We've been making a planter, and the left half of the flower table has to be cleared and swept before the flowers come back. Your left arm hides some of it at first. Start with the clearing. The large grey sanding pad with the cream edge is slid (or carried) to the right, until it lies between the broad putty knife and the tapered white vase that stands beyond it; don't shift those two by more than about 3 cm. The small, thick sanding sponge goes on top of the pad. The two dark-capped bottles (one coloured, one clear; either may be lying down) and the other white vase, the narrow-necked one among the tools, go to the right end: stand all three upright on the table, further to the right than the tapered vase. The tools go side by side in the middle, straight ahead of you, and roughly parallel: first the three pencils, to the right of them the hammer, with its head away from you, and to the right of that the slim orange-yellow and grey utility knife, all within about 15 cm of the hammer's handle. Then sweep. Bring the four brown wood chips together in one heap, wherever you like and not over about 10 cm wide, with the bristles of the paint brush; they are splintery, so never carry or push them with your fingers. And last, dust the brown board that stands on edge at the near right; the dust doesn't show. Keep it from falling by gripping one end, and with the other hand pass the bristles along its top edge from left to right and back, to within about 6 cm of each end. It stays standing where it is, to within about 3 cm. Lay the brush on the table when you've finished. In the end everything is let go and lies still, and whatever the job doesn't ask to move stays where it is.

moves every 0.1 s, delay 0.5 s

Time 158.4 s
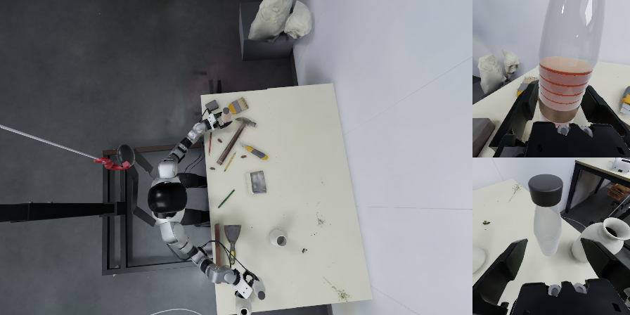C578 R521806158568551448440499420081e457799195 L497819373592497538538498408055e424816321

L492474507501499503490
L493469508
L493479508
L492490508
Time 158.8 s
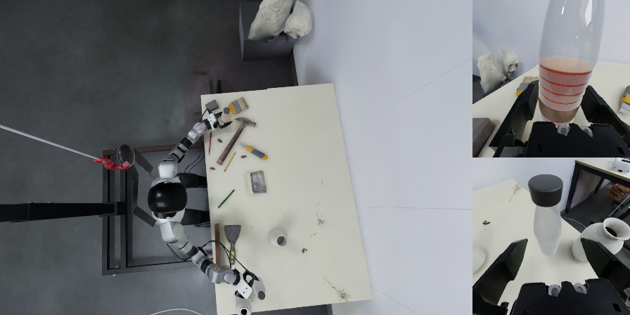C578 R521806158568551448440499420081e457799195 L497819373592500538538497408055e424816321

L492497509501498502490
L491496509502498502490
L492496509502498502490
L492496509502498502490
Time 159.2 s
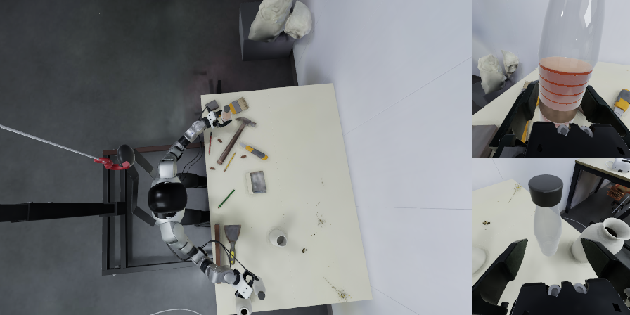C578 R521806158568551448440499420081e457799195 L497812373593501537537498407055e421815322

L492496509502498502490
L492496508502498501490
L492497508502498501490
L494497506
L495498506
L495498506
L494499506
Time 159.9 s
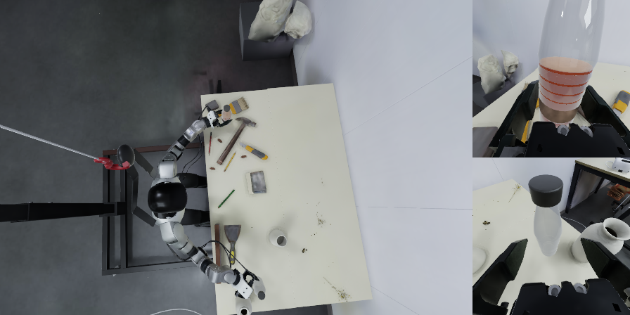C578 R521806158568551448440499420081e457799195 L497811373593502537537498407055e421814323

L495498505
L495498505
L495498505
L495498505
L495498505
L496498504
L496498504
L497499504
L497499504
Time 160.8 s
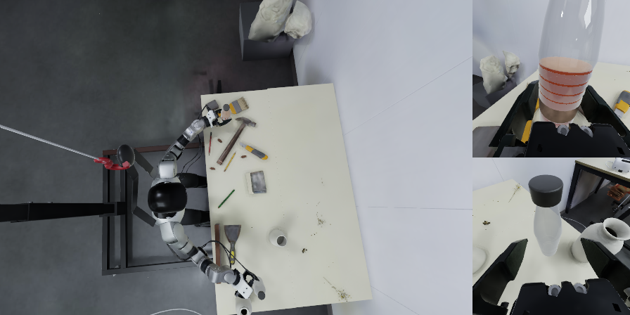C578 R521806158568551448440499420081e457799195 L496810374592502538538499408055e421814323

L497499503
L497499503
L497498503
L497499503
L497499503
L497499503
L497499503
R500493501 L501497496501502500490
R500487501500499499500 L506495489501505500490
R497485504499494498500 L514491477501511498490
R495488507498489497500 L521492467501515498490
R496490508498488497500 L520493469501514498490
R496493512499486497500 L519492467502514498490
R495493515499485497500 L519492464501515498490
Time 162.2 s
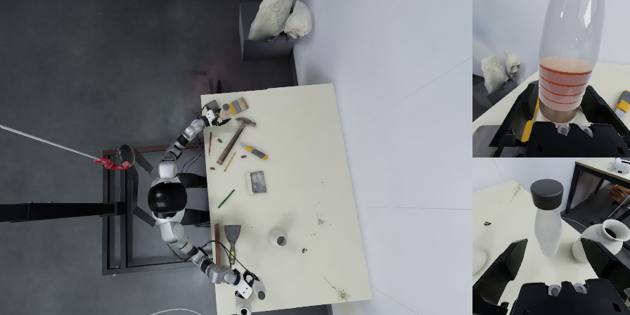C578 R521804158569551448440499420081e457799194 L496810374592501538538499408055e421814323

R495494515499485498500 L519491463501516497490
R496493518500485498500e481494487 L519494461501516498490
R497495520501485499500e481493488 L518497461501516499490
R498495522502485498500 L517496460501516498490
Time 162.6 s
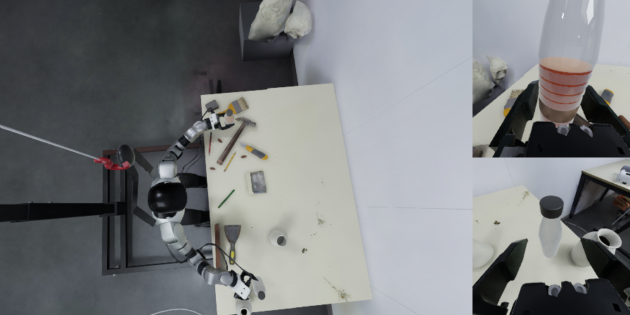C578 R520799160576547454450498414081e454798192 L502807365597498524524499403055e422814323

R500496524502485498500 L516498459500516498490
R499497524502485499500 L515500458500516499490
R499496523501485499500 L514501458500516500490
R499498523502485499500 L513502457500516500490
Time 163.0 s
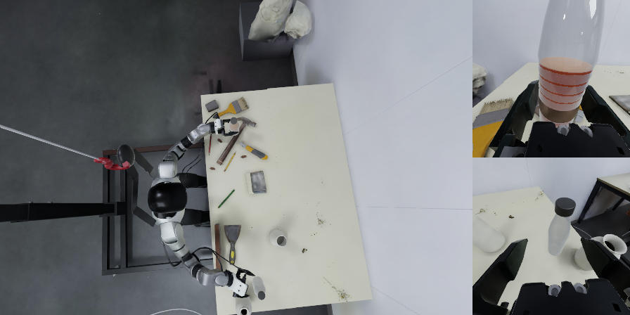C578 R518798165583545468466496406081e448797188 L508805352600495506506500400055e424814323

R500498524502485499500 L512503456499516500490
R500497524502486499500 L511504455499516500490
R499497524501486499500 L510503455500516500490
R498498524502486500500e493493496 L509504455500516500490
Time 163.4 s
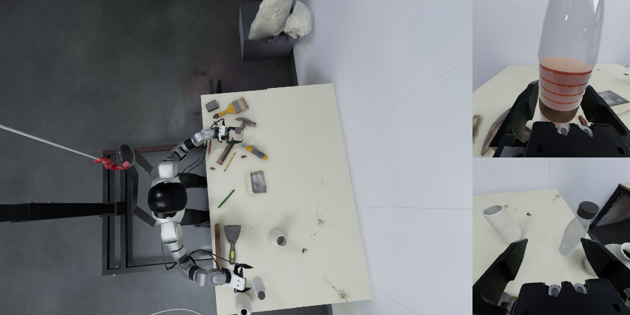C578 R518796175589544487487498401081e443795185 L514804337599494485486501401055e427815323

R498498524502486500500 L509505456500515501490
R497497525502486499500 L507505455500515501490
R497498524503486499500 L506505454501516501490
R496497524502486499500 L506505454500516501490
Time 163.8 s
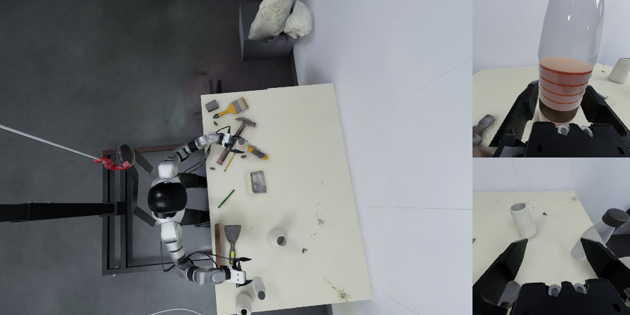C578 R519795183590543502503499400081e442794184 L517804324595493470470500405055e430815321

R496497523502486499500 L504504454500516501490
R495497523502486499500 L503504453500516501490
R494497522502486499500 L502504453501516502490
R494497521502487499500 L501503453501516502490
